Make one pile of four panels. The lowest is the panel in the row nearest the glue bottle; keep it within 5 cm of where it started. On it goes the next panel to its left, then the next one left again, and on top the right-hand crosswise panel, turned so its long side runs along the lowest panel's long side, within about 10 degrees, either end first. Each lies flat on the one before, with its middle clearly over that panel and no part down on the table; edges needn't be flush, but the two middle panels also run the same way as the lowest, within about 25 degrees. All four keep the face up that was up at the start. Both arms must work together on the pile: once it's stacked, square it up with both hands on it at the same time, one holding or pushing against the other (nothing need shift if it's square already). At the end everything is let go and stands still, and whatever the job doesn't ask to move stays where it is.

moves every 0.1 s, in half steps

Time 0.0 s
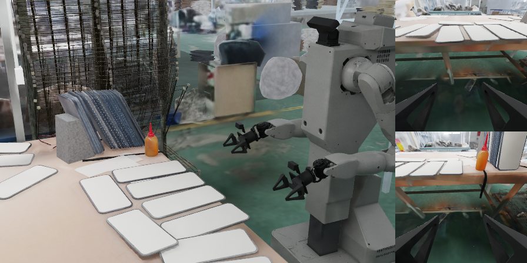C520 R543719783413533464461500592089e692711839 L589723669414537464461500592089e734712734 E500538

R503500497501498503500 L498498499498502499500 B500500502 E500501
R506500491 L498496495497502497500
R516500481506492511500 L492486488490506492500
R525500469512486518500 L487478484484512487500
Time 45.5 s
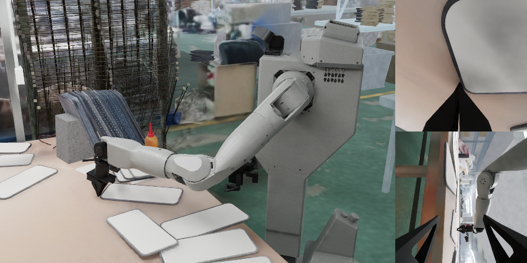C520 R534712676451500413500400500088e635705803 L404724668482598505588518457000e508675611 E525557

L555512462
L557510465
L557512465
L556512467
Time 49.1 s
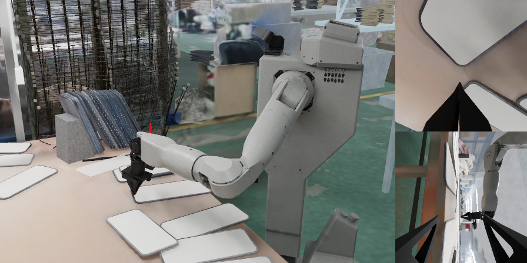C520 R534712676451500413500400500088e635705803 L442713649484599503589516457000e529661572 E525557

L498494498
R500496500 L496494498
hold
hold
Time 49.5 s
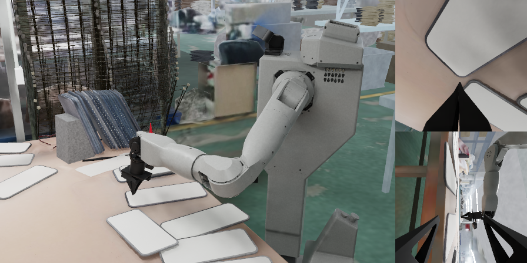C520 R534712676451500413500400500088e635705803 L442712649483599504589516457000e529661572 E525557

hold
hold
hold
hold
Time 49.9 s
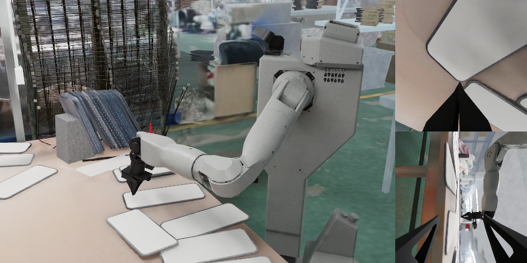C520 R534712676451500413500400500088e635705803 L442712649484599504589516457000e529661572 E525557

hold
L500496500
L500496500
hold
L496498502
L490498503
L465502510
L444506515
L429508522
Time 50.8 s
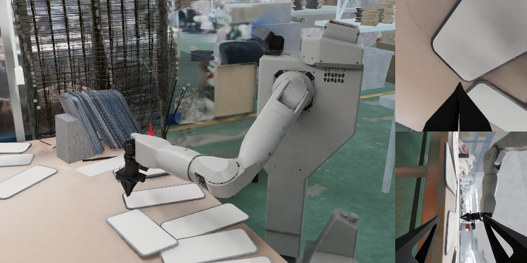C520 R534712676451500413500400500088e635705803 L435714649484599504589516458000e526663576 E525557

L428508526
L443504519
R498496502 L464502514e473496527
R495496509500504500500 L485512508e486494512
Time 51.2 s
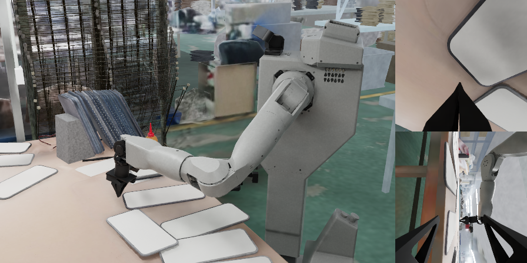C520 R534712676451500413500400500088e636705803 L426717653484599504589516457000e520666584 E525557

R492496515500508500500 L490518499
R490498519500510500500 L494522497
R489500523500512500500 L500532500
R489498525500514500500 L502530500
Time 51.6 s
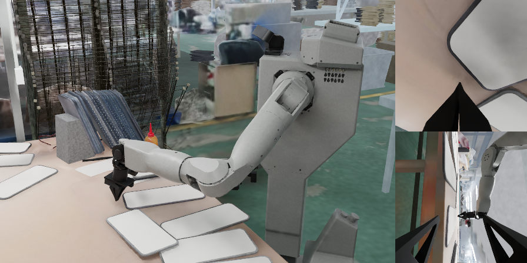C520 R532712680445500416500400500088e637705804 L424721652483599504589517458000e520667584 E525557

R491498525500514500500 L504524500
R491498523500512500500 L502514500
R489498525500512500500 L500510500
R489498523500512500500 L500510500
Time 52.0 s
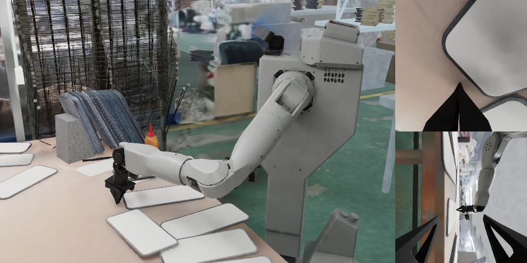C520 R530712684438500422500400500088e640704804 L425724652483599504589517458000e520668585 E525557

R492498519500510500500 L500510500
R497498512 L508506501
R497496508 L512506503
R497496506 L525508507
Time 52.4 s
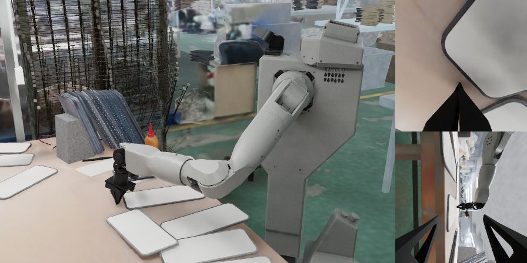C520 R529712686436500423500400500088e642704804 L425725652482598504589518458000e521668584 E525557

R498496504 L539508509
R500496502 L551508512
R500496502 L555508511
R500496502 L557508511499502494500
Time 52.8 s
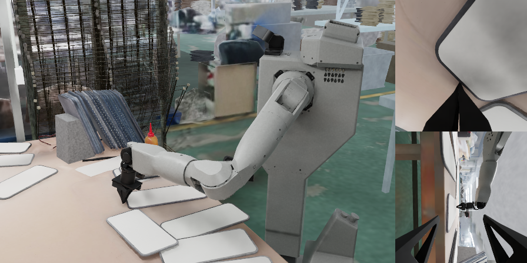C520 R529712686436500424500400500088e642704804 L432725655481598504589519457000e524668581 E525557

L557510511
L551510508
L549510508
L538508505
